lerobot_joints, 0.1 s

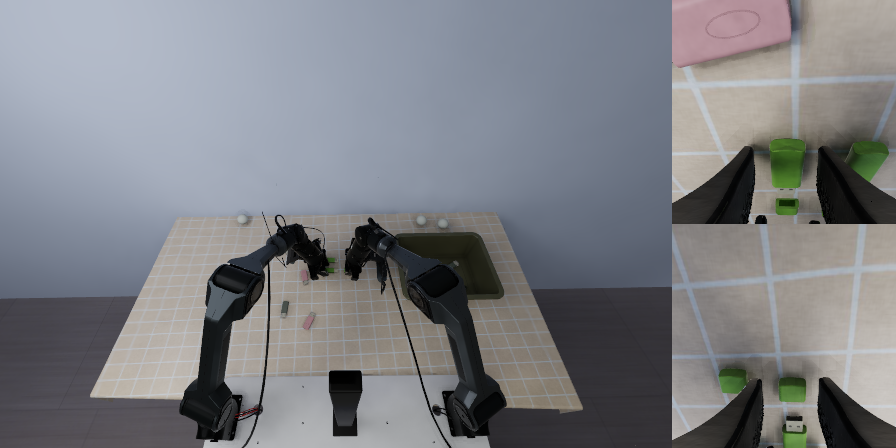R joints 28 131 -99 13 54 114, 408 -34 23, 7 23 -97, -100 4 -7, 33. L joints -19 130 -94 -29 53 -94, 409 51 15, -1 -40 -92, 100 -2 -1, 33. Camera -70 9 866, 62 0 -78, -1 -100 -1
{"right_j1.pos": 28.2, "right_j2.pos": 130.7, "right_j3.pos": -98.7, "right_j4.pos": 13.3, "right_j5.pos": 54.1, "right_j6.pos": 113.8, "right_grip.pos": 33, "left_j1.pos": -19.0, "left_j2.pos": 129.7, "left_j3.pos": -94.4, "left_j4.pos": -29.1, "left_j5.pos": 52.9, "left_j6.pos": -93.6, "left_grip.pos": 33}

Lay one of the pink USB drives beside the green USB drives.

{"right_j1.pos": 28.1, "right_j2.pos": 131.1, "right_j3.pos": -98.8, "right_j4.pos": 12.6, "right_j5.pos": 54.7, "right_j6.pos": 114.0, "right_grip.pos": 34, "left_j1.pos": -19.0, "left_j2.pos": 127.7, "left_j3.pos": -92.8, "left_j4.pos": -28.5, "left_j5.pos": 52.9, "left_j6.pos": -92.5, "left_grip.pos": 34}
